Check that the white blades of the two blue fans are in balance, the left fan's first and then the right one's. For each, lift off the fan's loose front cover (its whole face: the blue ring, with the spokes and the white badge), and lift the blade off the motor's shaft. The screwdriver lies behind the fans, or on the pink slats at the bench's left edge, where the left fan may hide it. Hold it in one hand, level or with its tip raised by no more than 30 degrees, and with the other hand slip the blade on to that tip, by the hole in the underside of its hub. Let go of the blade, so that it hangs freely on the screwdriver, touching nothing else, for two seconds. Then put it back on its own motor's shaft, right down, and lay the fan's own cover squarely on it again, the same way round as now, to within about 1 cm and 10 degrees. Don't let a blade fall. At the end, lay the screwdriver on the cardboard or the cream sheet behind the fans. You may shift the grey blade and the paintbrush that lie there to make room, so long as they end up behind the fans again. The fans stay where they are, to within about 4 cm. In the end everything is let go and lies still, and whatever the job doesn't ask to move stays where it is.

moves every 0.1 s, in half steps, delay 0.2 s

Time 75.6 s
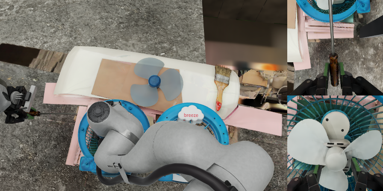C567 R471794324504600502600495505059e541658264 L401750336530595497488500401019e421640235

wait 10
R502486498498500500527
R502474498498500500527
R500442498498500498524
R502414496498498498515
R506384496498496496506
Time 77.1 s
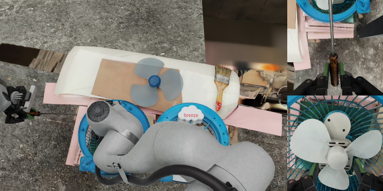C567 R470792324503600502600497504079e542656262 L401750336530595497488500401019e421640235

R507362493
R537364491500494496500
R565374487502490496500
R593416482504488496500
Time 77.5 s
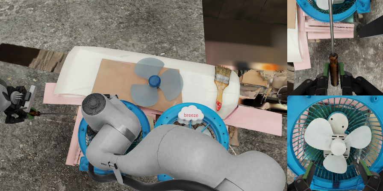C567 R469774325503600502600497505085e545651254 L401750336530595497488500401019e421640235

R612454477504486496500
R618482472504486496500
R618496472504486496500
R614500476506486498500
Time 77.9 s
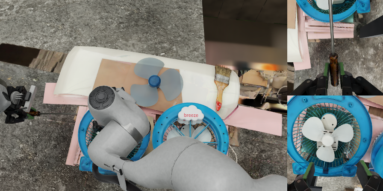C567 R479763324504600504599496509085e549645243 L401750336530595497488500401019e421640235

R611498481506486500500
R611496481508486499500
R611494483508486499500
R607494483510486499500
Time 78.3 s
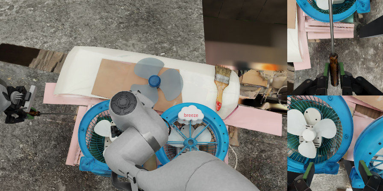C567 R496763321505600505599494516085e553642232 L401750336530595497488500401019e421640235

R607494481510486499500
R607494481508486499500
R605494481508486499500
R605492483508484501500
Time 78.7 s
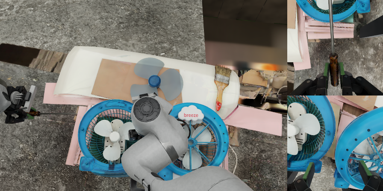C567 R510762319506599509597492521085e556640222 L401750336530595497488500401019e421640235

R605492483508484501500
R599494484508486501500
R573494486508488499500
R561496489508490499500
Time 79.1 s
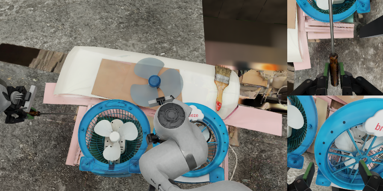C567 R525762317505599511596492527085e559640213 L401750336530595497488500401019e421640235

R551496490506490500500
R551496492506490500500
R546498496504492500500
R540498497504492500500
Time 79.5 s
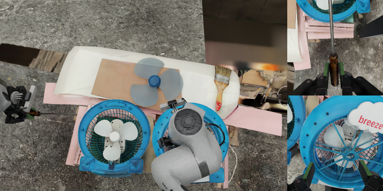C567 R533761315505599513595491530085e561641207 L401750336530595497488500401019e421640235

R534498499504494500500
R530498500504494500500
R528498500504494500500
R528498500504494500500
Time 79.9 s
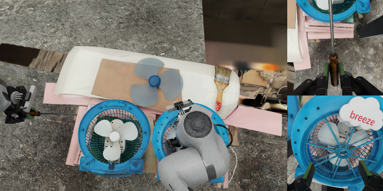C567 R537761315505599514594491532085e562641205 L401750336530595497488500401019e421640235

R528498500504494500500
R522498500504494500500
R518498502504494500500
R516498503504494500500
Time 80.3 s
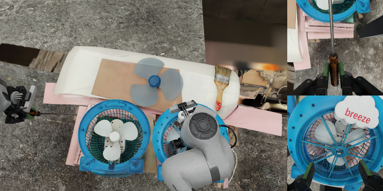C567 R540761314505599515594491533085e563642203 L401750336530595497488500401019e421640235

R514500503
R512500503
R510500503
R508500503
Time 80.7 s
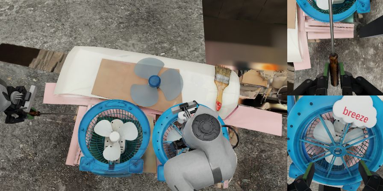C567 R541761314504599515594491533085e563642202 L401750336530595497488500401019e421640235

R508500503
R508500503
R506500503
R504498502
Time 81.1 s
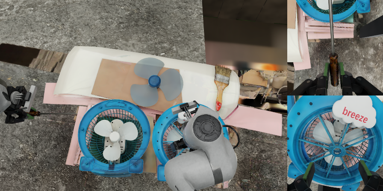C567 R542761314504599516593491534085e563642202 L401750336530595497488500401019e421640235

hold
hold
hold
R502520504
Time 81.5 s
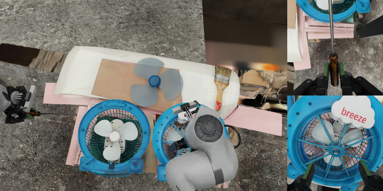C567 R542761314504599517593490535085e563642202 L401750336530595497488500401019e421640235

R503540508
R503556510
R501562512
R497558514
R495550514
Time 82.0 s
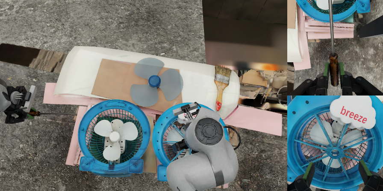C567 R543764315504598518593490536085e563641204 L401750336530595497488500401019e421640235

R493542513
R493534511
R493528509
R493524509
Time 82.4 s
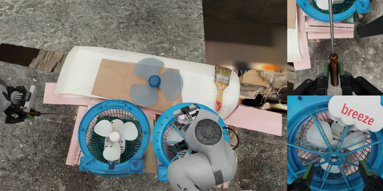C567 R544771316504598517593490536085e562640211 L401750336530595497488500401019e421640235

R491518507
R491516507
R491512507
R491510507
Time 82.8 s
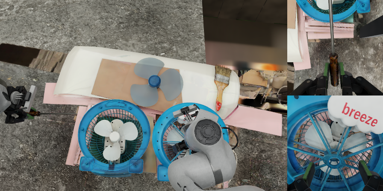C567 R544773316504598517592490537085e561640214 L401750336530595497488500401019e421640235

R490510505
R490510505
R493508507
R495506506
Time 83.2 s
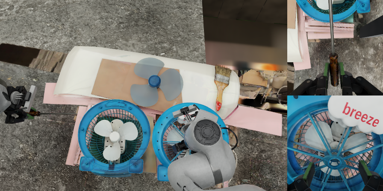C567 R544774316504598517593490536085e561640214 L401750336530595497488500401019e421640235

R497502506
R499500506
R500500502
R500500500
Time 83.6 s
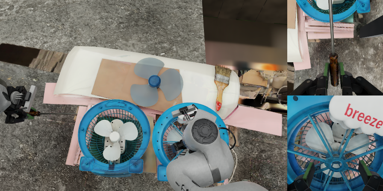C567 R543775317504599517593490535085e561640216 L401750336530595497488500401019e421640235

R502502498
R500504500
R500506500
R500510500
R500508500
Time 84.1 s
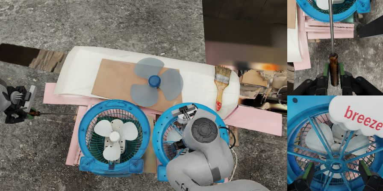C567 R543775317504599516593490535085e561640217 L401750336530595497488500401019e421640235

R502506500
hold
hold
hold
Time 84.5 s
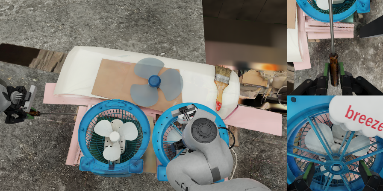C567 R543776317504599516593490535085e561640218 L401750336530595497488500401019e421640235

R500500498500500500460
R500500498500500500460
R500500498500500500460
R500500498500500500460
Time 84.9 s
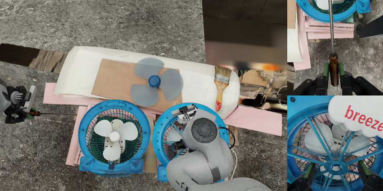C567 R543776318504599516593490535078e561640219 L401750336530595497488500401019e421640235

R500500498500500500460
R500500498500500500460
R500500498500500500460
R500500498500500500460
